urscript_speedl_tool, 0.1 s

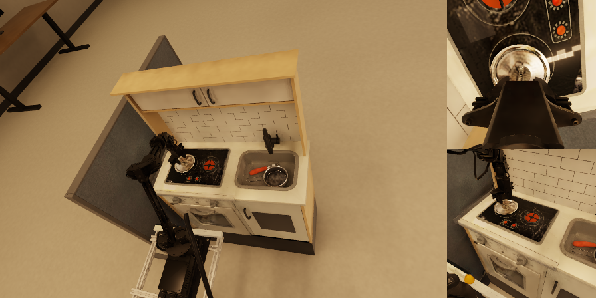R -493 871 699, 0 100 1, -51 0 -86, 33. Camera 980, -25 75 61, 95 32 0

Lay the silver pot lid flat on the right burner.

speedl(in_tool([-0.007, 0.007, 0.013, 0.00, 0.00, 0.00]), a=5)
rq_move(99)
